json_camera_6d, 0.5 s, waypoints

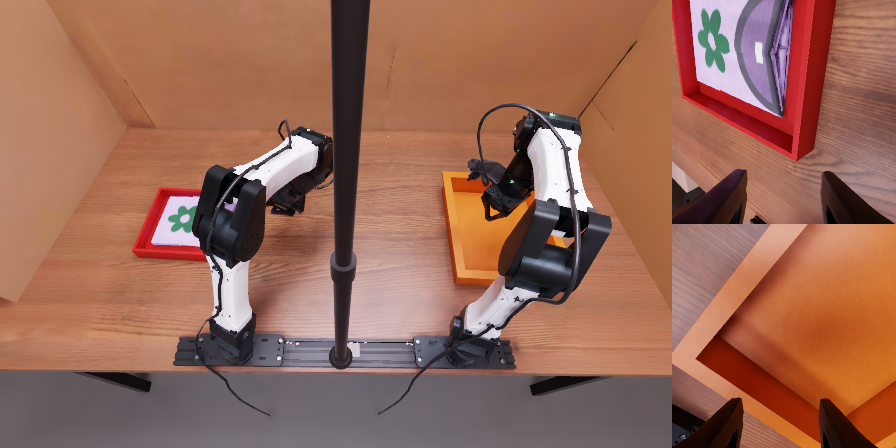R 370 -29 798, 0 55 84, 77 -53 35, 36. L -169 -41 847, -65 36 67, 76 35 55, 35. Camera 845, 0 -55 -84
{"right": {"position": [0.370, -0.029, 0.798], "rotation": [-0.639, -0.643, 0.421, 0.769, -0.534, 0.351], "gripper": 0.036}, "left": {"position": [-0.169, -0.041, 0.847], "rotation": [0.042, -0.866, 0.499, 0.760, 0.351, 0.547], "gripper": 0.035}}

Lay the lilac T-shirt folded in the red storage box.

{"right": {"position": [0.370, -0.029, 0.798], "rotation": [-0.639, -0.644, 0.419, 0.769, -0.534, 0.352], "gripper": 0.036}, "left": {"position": [-0.150, -0.048, 0.838], "rotation": [0.026, -0.877, 0.479, 0.776, 0.320, 0.543], "gripper": 0.036}}
